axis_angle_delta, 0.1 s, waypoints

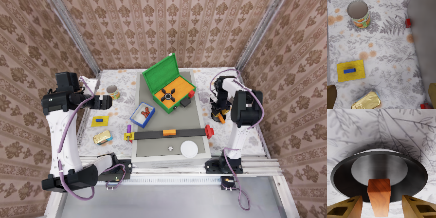R 311 -335 43, -34 -13 -93, 33 -94 2, 40. L 258 329 295, 56 -6 -83, -10 -100 1, 93. Camera -108 3 845, 50 3 -87, 0 -100 -3

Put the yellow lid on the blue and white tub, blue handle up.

right position: 0.0 0.0 4.0; rotation: -0.28 0.96 0.07 1.3; gripper: 4.0
left position: 0.5 1.0 -1.5; rotation: 0.04 -0.20 0.98 11.8; gripper: 8.6
